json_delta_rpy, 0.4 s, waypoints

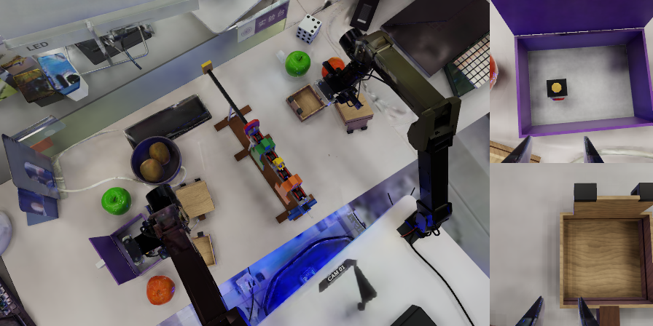R 450 -318 62, 5 49 -87, 99 -10 0, 22. L 430 321 92, 8 49 -87, 99 -13 1, 38. Camera 277 158 1062, 17 -16 -97, -63 -77 1

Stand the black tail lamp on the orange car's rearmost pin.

{"right": {"position": {"x": 0.1, "y": 0.2, "z": 0.2}, "rotation": {"roll": 0.0, "pitch": -0.1, "yaw": -0.1}, "grip": 0.25}, "left": {"position": {"x": 4.5, "y": 36.8, "z": -46.1}, "rotation": {"roll": -0.1, "pitch": 0.5, "yaw": 5.2}, "grip": 0.46}}
